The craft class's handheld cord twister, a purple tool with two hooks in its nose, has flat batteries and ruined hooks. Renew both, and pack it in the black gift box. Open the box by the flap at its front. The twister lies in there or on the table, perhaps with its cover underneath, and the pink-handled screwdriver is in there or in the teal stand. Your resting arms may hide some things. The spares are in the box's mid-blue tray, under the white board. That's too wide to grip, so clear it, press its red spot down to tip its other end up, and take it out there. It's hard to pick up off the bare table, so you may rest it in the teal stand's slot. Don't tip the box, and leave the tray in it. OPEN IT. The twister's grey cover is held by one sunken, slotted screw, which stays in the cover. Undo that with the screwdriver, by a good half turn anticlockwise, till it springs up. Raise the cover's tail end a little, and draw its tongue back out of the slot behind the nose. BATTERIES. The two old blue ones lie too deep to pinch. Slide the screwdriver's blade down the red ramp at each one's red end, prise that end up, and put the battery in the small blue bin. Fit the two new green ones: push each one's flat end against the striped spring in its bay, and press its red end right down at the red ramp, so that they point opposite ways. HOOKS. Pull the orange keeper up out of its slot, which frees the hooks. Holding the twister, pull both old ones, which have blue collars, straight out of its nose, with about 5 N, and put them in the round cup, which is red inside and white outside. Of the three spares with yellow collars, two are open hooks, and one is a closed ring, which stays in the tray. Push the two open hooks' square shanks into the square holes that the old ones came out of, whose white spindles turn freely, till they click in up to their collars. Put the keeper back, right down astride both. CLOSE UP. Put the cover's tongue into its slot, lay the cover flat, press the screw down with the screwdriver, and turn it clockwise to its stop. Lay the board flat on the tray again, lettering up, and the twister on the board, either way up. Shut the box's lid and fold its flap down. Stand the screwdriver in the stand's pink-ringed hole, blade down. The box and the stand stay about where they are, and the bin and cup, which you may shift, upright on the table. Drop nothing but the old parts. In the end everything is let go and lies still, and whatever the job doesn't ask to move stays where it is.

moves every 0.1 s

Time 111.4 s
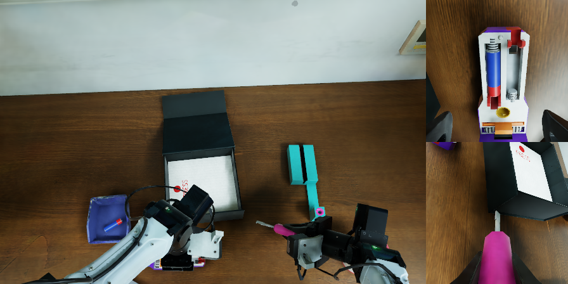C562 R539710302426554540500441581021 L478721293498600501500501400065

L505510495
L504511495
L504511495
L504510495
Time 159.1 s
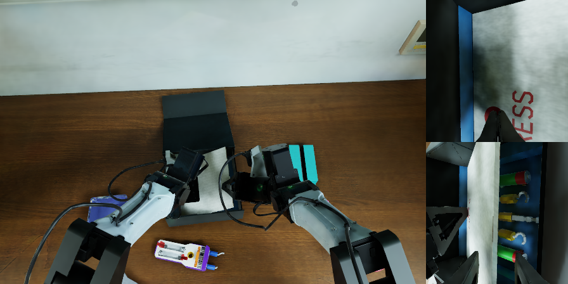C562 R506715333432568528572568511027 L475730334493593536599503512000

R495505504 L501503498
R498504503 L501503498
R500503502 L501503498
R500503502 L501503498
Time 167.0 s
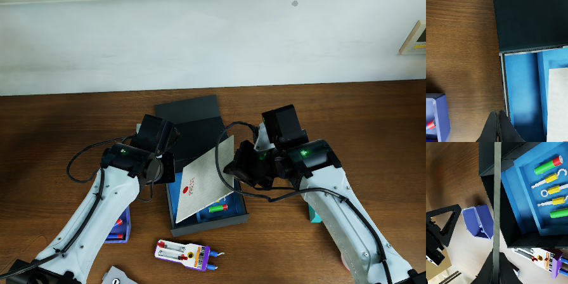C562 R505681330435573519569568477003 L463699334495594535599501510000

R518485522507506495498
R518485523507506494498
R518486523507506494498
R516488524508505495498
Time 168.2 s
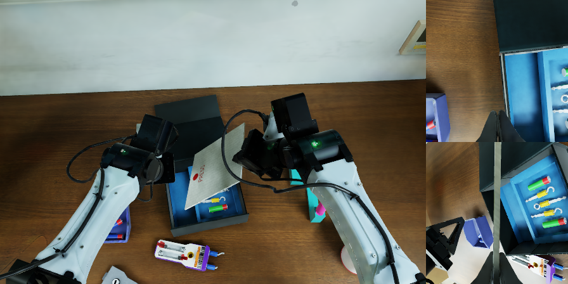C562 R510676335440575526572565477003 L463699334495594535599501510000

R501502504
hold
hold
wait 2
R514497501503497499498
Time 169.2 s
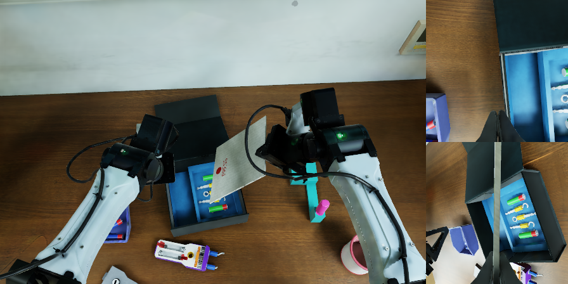C562 R523676338443577529575563481003 L463699334495594535599501510000

R528491496508487499498
R535491498508487498498
R526493498507489499498
R525496500507488498498
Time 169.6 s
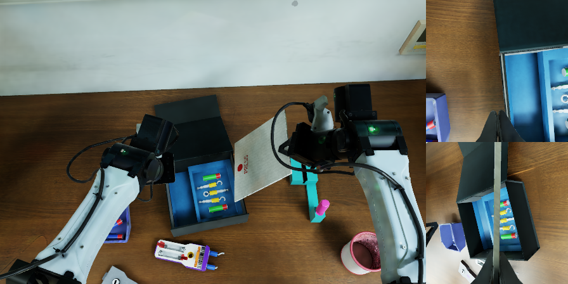C562 R536673339443577530579561493003 L463699334495594535599501510000

R527497500506487497498
R534497502507488496498
R532499507507490491498
R528500511506491487498
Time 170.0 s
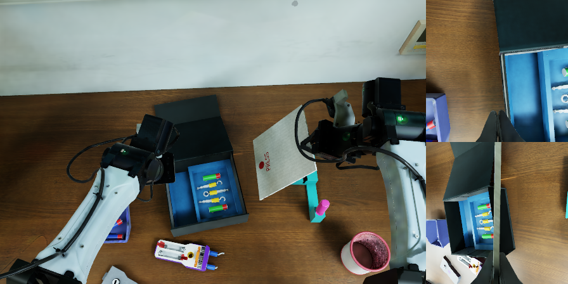C562 R547672341447579531583555503003 L463699334495594534599502510000

R522504516504495481498
R521509518502499477498
R520512518499502474498
R519512518498504473498
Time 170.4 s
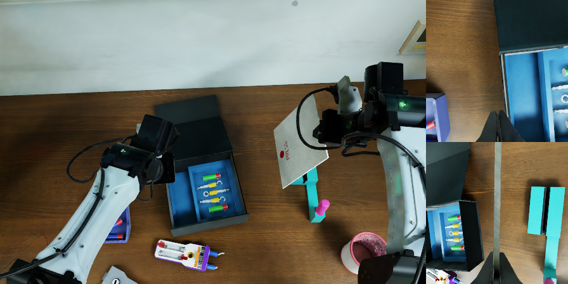C562 R554672348462586535592538506003 L463699334495594534599502510000

R518513518498504472498
R519513517497505472498
R515511510497504479498
R512514507497504483498
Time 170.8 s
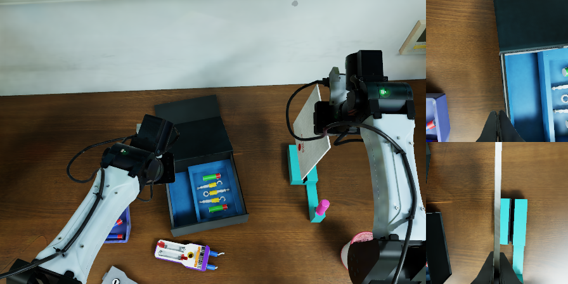C562 R559675355488592536599512503003 L463699334495594534599502510000

R510515504497504486498
R506514504498503489498
R502515503498502493498
R500517499498501496498
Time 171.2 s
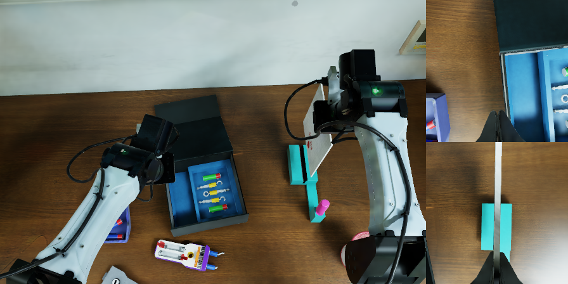C562 R562677358497592539600502501003 L463699334495594534599502510000

R498521496496500498498
R496522492495500499498
R495517492496500499498
R495516492496500499498
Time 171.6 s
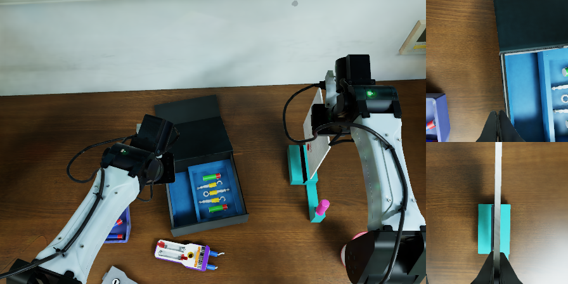C562 R563682359498593537600501501003 L463699334495594534599502510000

R495511491
R495508492
R495506491
R495504492
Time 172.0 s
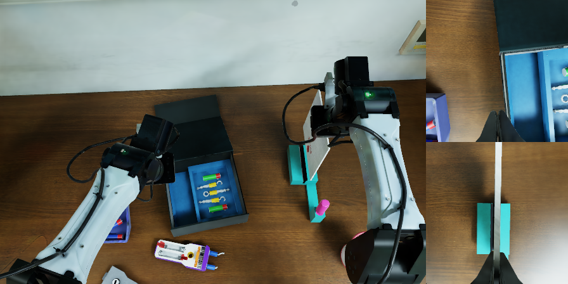C562 R563683359499593536600501501003 L463699334495594534599502510000

R495504492
R495504492
R495501493
R497497495
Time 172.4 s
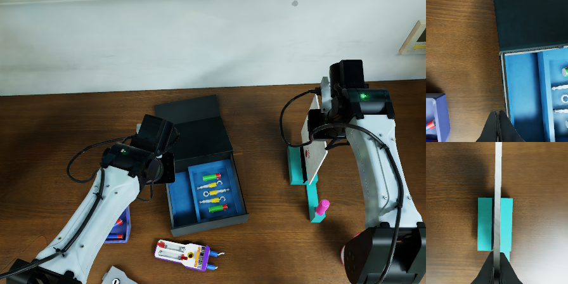C562 R562686357499594533600501502003 L463699334495594534599502510000

R499494497
R500493498
R500495499
hold
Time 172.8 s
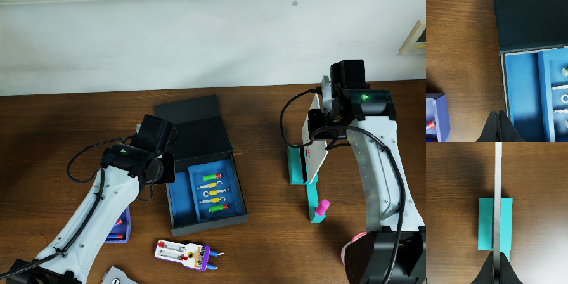C562 R562684357499594535600500501003 L463699334495594534599502510000

hold
hold
R498503500
R496504501
R497504501
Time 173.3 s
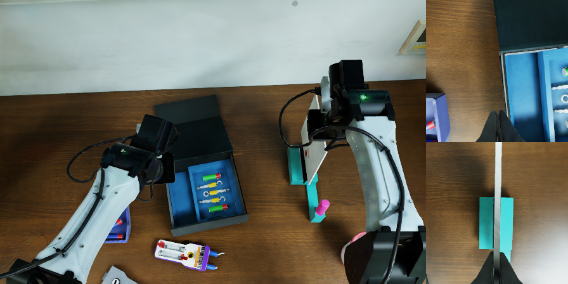C562 R561685356499594534600501501003 L463699334495594534599502510000

R498503501
R500503502
R500502501
R500502502
R500502502
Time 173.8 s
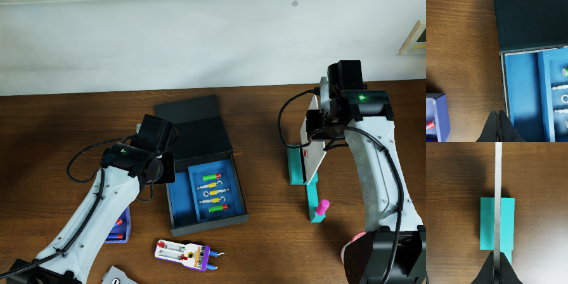C562 R561685357499594535600501501003 L463699334495594534599502510000

hold
hold
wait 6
R500509500
R501516500
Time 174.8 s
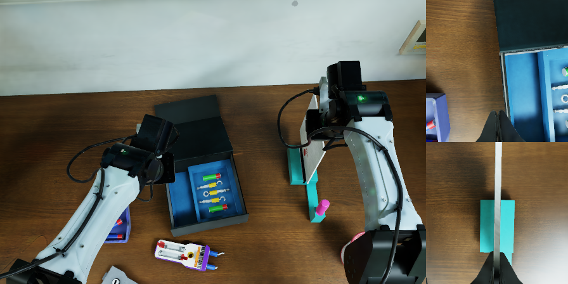C562 R561687357499594535600501501003 L463699334495594534599502510000

R501514498
R502509498500500501498
R503504499502500502498
R504504498
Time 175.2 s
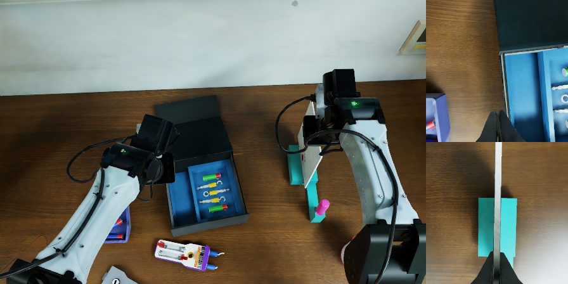C562 R561693357499594533600501501003 L463699334495594534599502510000

R503498497
R505494498502500504498
R508493499502500506498
R510494499502500507498
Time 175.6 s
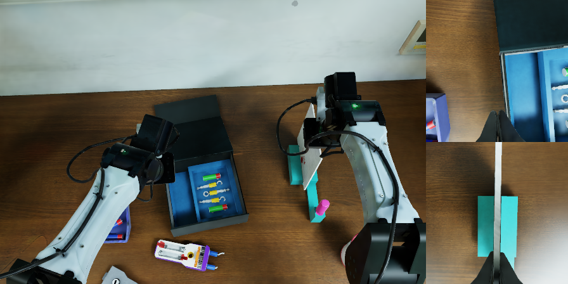C562 R561695357497594533600503500003 L463699334495594534599502510000

R511495499502499508498
R508495499502499506498
R505495499502498504498
R503494499502498502498
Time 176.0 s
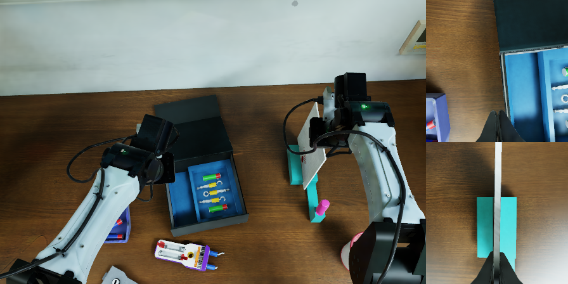C562 R563695357493594534600508500003 L463699334495594534599502510000

R503494498
R503494498
R503494498
R502494499
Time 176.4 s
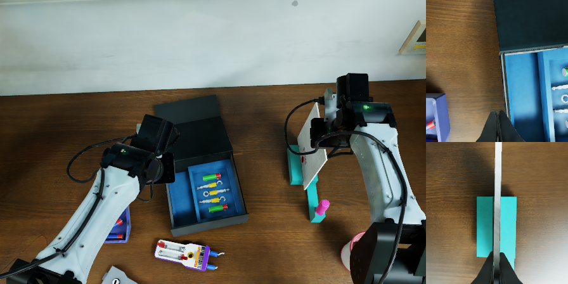C562 R564695357492594534600508501003 L463699334495594534599502510000

R501494500
R500495500
R500497500
hold
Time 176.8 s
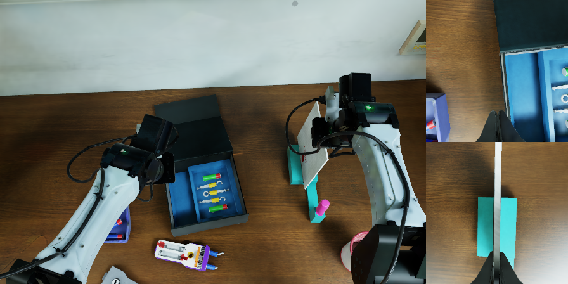C562 R564693357491593535600509502003 L463699334495594534599502510000

hold
hold
hold
R500500500500501500528 L507502488497514504540
R500500500500501500528 L514505476494528508540
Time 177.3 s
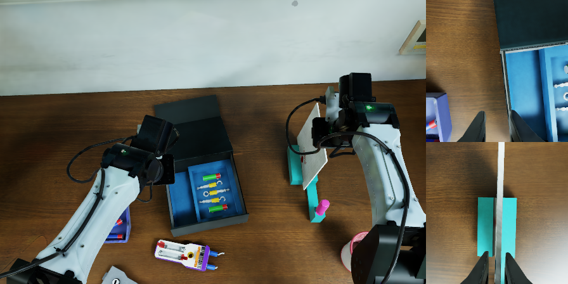C562 R564693357491593535600509502021 L463701332494595532600504506027

R500500500500501500518 L520506466492540511524
L526500464493547510500
R500496503501500500500 L527494464495550508500
R500491505502500500500 L526492465496551507500
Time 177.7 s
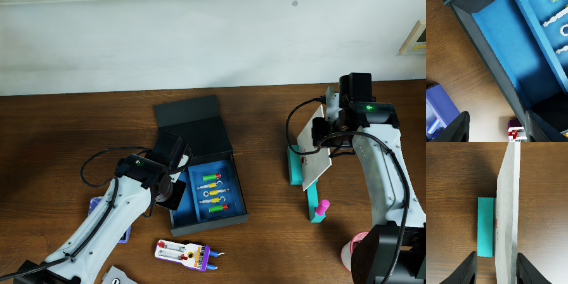C562 R564693357491593535600509502030 L469705321496598521592512462040

R502475494501500500500 L526493465496552506500
R503459483500500500500 L526495464495552506500
R503462489 L526496463494553505500
R502471500505500500500 L526496463495553504500
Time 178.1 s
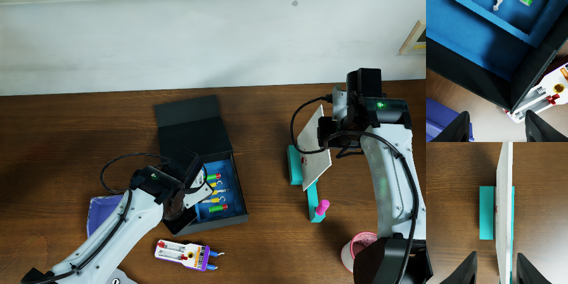C562 R565685352491594534600509501030 L476707309497599512560511421040

R501487504503500500500 L526497464495553503500
R500499502 L526498463495552502500
R500500502 L525505464494551501500
R500499503 L524512464494549500500
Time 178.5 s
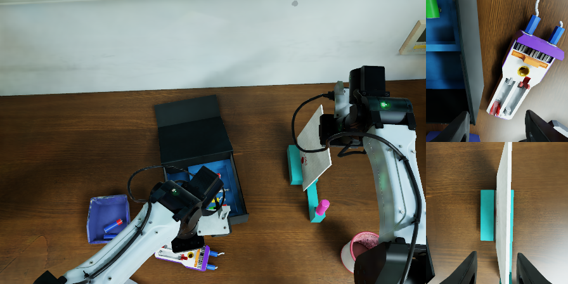C562 R565683352491593535600509501030 L483711298496600504513504401040

R500500503 L518522471495540499500
R500501503 L515530479496531499500
R500505502 L510528488498519498500
R500505501 L507525492498511499500
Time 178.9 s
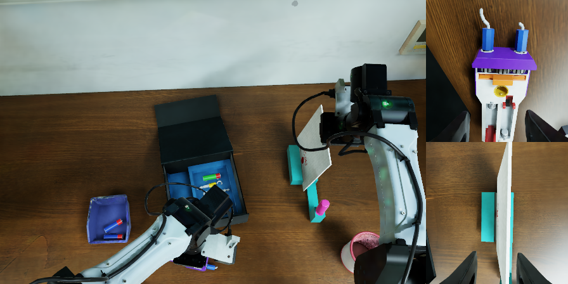C562 R565681353491593536600509501030 L486720293497600501485500401040

R500506501 L505514495499506499500
R501506501 L506505497499504498500
R500505501 L506501497500503498500
R500504500 L506500498500503498500
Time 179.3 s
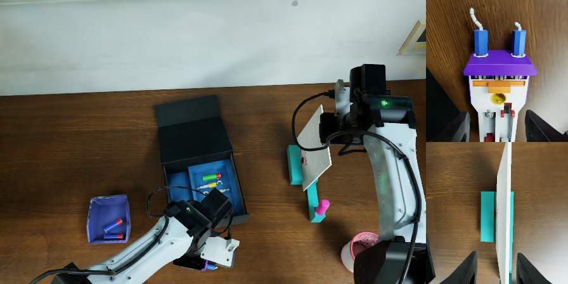C562 R565682353491593535600509501030 L486722292496600500482499402040

L506500498500502498500
L506499498500502498500
L505499498
L504499499
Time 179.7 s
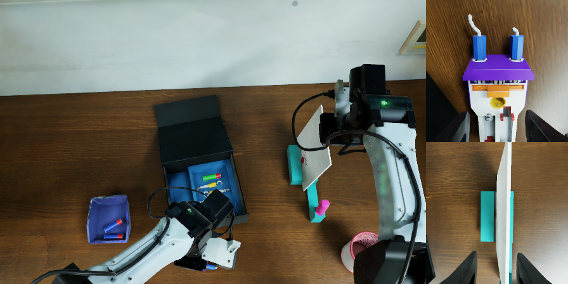C562 R565683353491593535600509501030 L487723292497600500481499402040

L502499499
hold
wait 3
L500505500
L500511500
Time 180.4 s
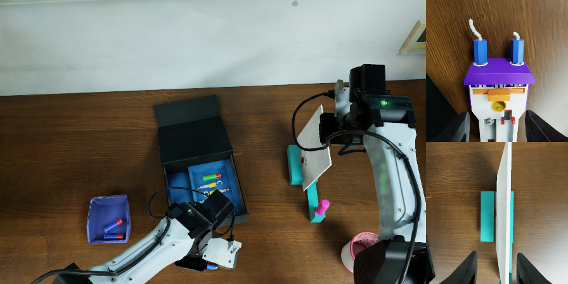C562 R565683353491593535600509501030 L488723292499600501480500402040

L500514499
L499514499
L498513499
L498510498
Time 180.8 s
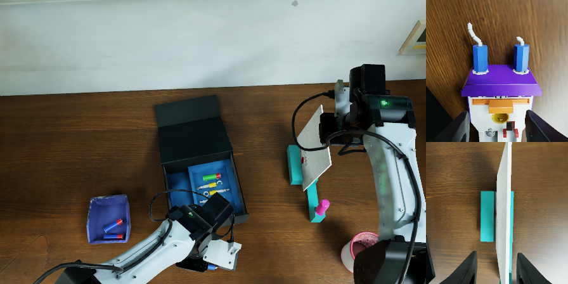C562 R565683353491593535600509501030 L488727292499600501480501402040

L498509498499501501500
L499510499
L499512499
L498512499
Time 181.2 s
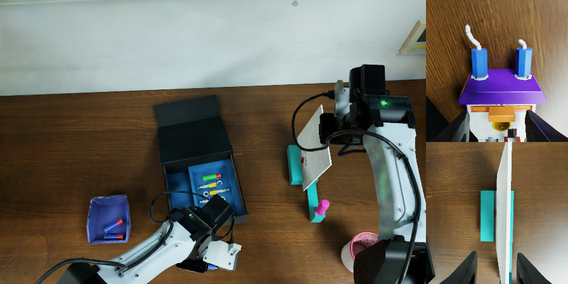C562 R565683353491593535600509501030 L488729292500600502480502402040

L498509498
L498506498
L498504499
L499504499
L499504499
L499504499
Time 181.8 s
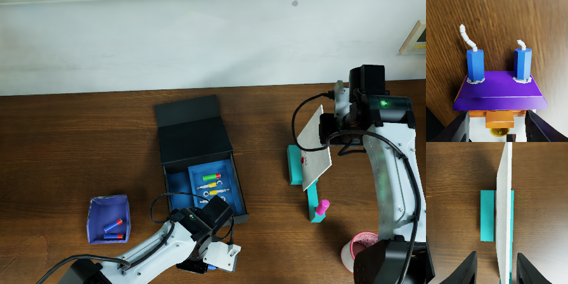C562 R565683353491593535600509501030 L488730292499600501479501402040

L499503500
hold
hold
hold
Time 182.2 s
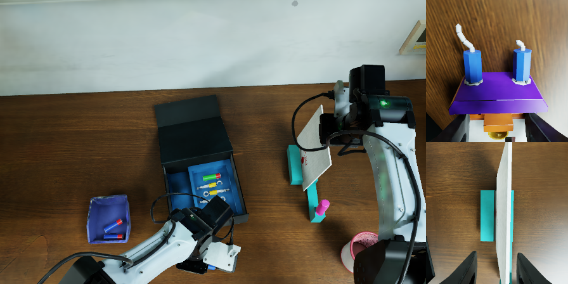C562 R565683353491593535600509501030 L488731291499600500479500402040

hold
L500499501500500500469
L500499501500500501469
L499500499499500501485
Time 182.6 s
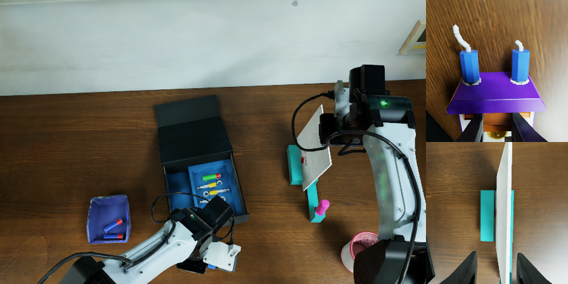C562 R565683353491593535600509501030 L488731292499600501479500402019

L499500500500500501491
L500500501500500500491
L500500500500500500491
L504493505502500499490
L508486509504500497490
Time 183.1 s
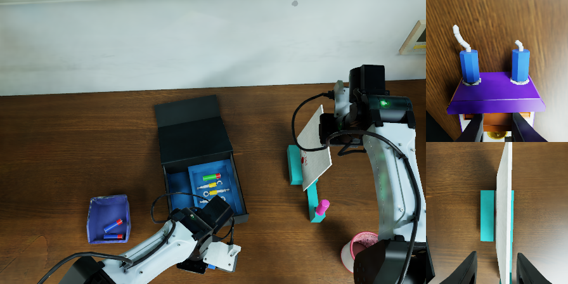C562 R565683353491593535600509501030 L488731292499600501479500402019

L508480510505500496490
L508475510505500496490
L506478507504500497490
L504481505503500497490
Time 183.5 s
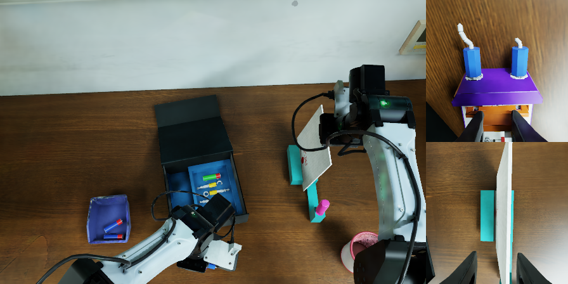C562 R565683353491593535600509501030 L488729292498600499479499402019

L502485503502500498490
L501486502502500499490
L502487503
L504487504503500497490
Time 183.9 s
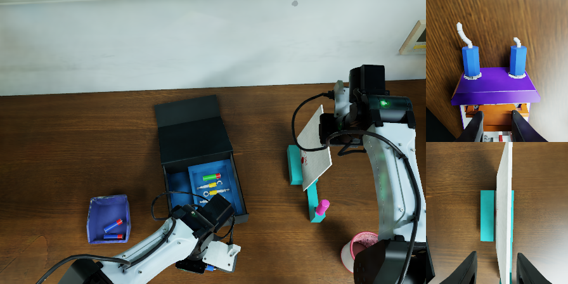C562 R565683353491593535600509501030 L487729291496600498479497402019

L504487505503500497490
L504487505503500497490
L505487505504500497490
L505487505504500497490
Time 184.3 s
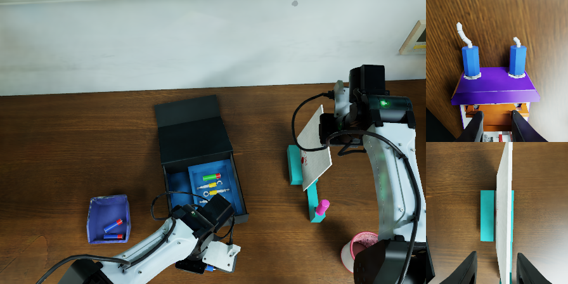C562 R565683353491593535600509501030 L487728290496600498479497402019

L505488505504500497490
L504490505503500497490
L503495503
L501499501
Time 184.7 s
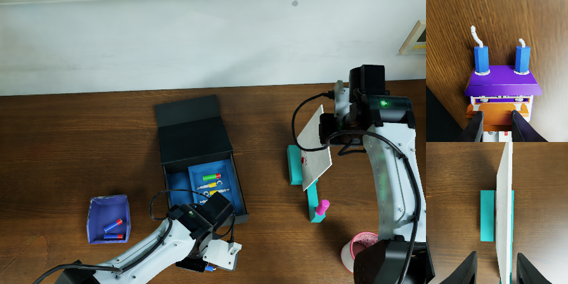C562 R565683353491593535600509501030 L488725292499600500479500402019

hold
hold
L497482490500505500490
L493465479500510500490
L490470463501520499490
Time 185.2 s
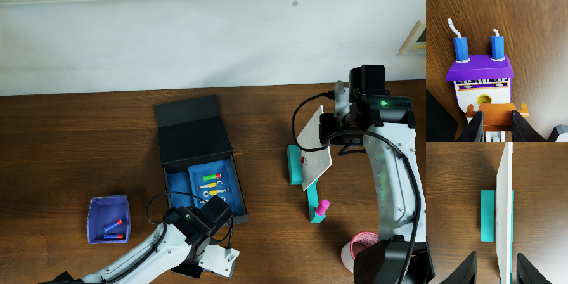C562 R565683353491593535600509501030 L486719287498600500473499404019

L488486453502527497490
L480517440499531501490
L475537436497531504490
L479542449497526504490
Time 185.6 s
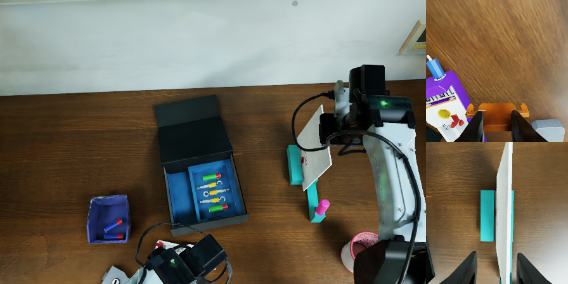C562 R565683353491593535600509501030 L483720269501600503445503417019

L481539461497520504490
L486535478498511503490
L488533487498506503490
L490523492498502504490
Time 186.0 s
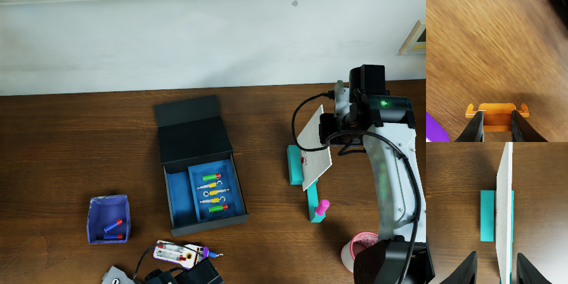C562 R565683353491593535600509501030 L482728264503600503435505424019

L489517492497501505490
L489514492497501505490
L489513493497501505490
L489513493497500505490
L490513493497500505490
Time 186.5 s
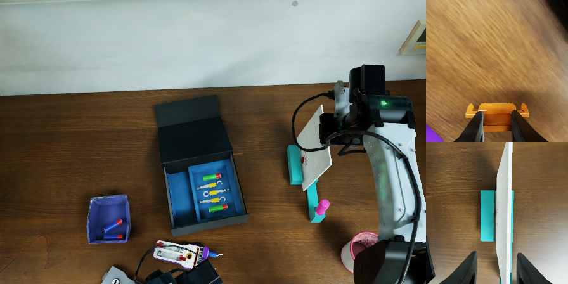C562 R565683353491593535600509501030 L481730263501600502434503425019

L491510494498500504490
L495505497
L498502499
hold
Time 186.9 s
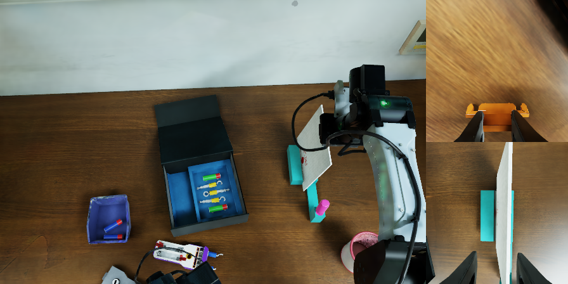C562 R565683353491593535600509501030 L479732262499600501434500425019

hold
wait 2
L499500501500500500522
L499500501500500500522
L499500501500500500515
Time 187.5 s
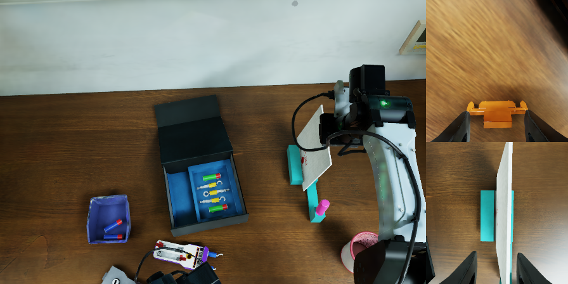C562 R565683353491593535600509501030 L479732262499600501434500425039

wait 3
L504495506502499498500
L508490511503498495500
L507467511503498495500
L506445510503498495500
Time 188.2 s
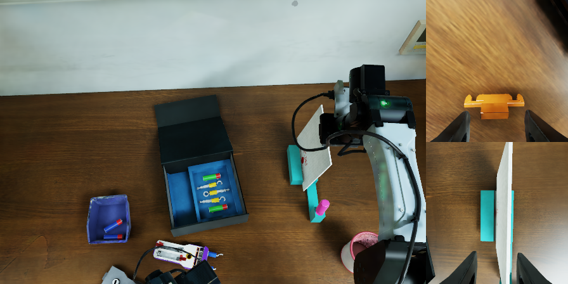C562 R565683353491593535600509501030 L478728262497600500435498424039

L506450518499496492531
L504469525494493490531
L496487524487492490515
L497491520484494489500
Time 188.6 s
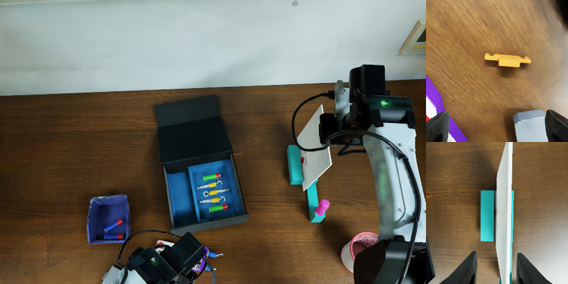C562 R565683353491593535600509501030 L474721269502600493444496417070

L500489523485494485500
L502487525487493482500
L502485528488491478500
L502485529489490476500
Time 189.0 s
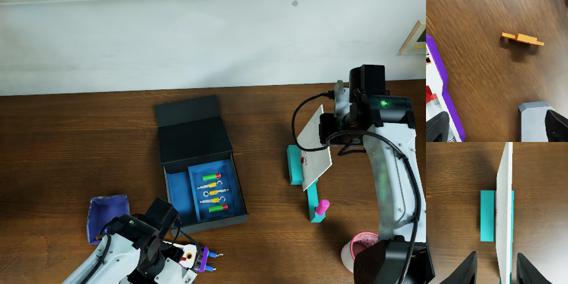C562 R565683353491593535600509501030 L470720277517597480455489411070

L502483534492488473500
L502481538495487470500
L501486541498485468500
L501492542501483468500
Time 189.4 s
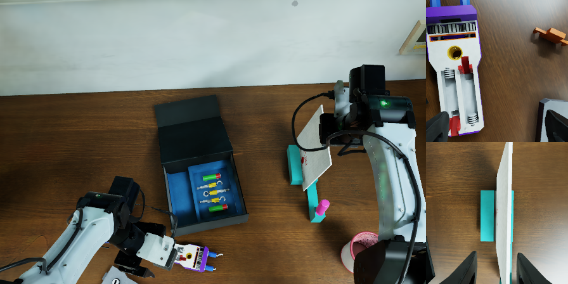C562 R565683353491593535600509501030 L466719286540589478468491406070

L505504532502488474500
L508512523503492480500
L509514510501497486500
L507515500499498490500
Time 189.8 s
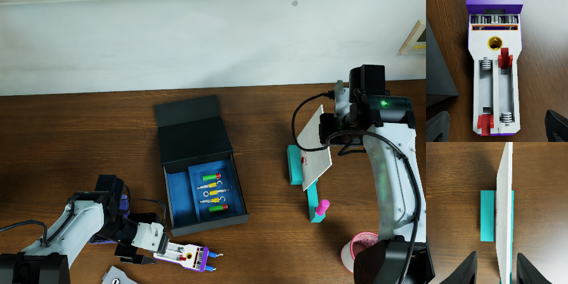C562 R565683353491593535600509501030 L466725295558581486478499402070

L506507499499499493500
L505500499499499494500
L505496501500499495500
L505496501500499495500
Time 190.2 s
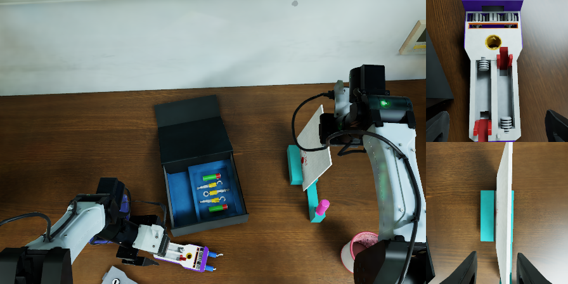C562 R565683353491593535600509501030 L466727295559580486478499402070

L504496501500499495500
L504496501499499496500
L503497501499499496500
L502498501
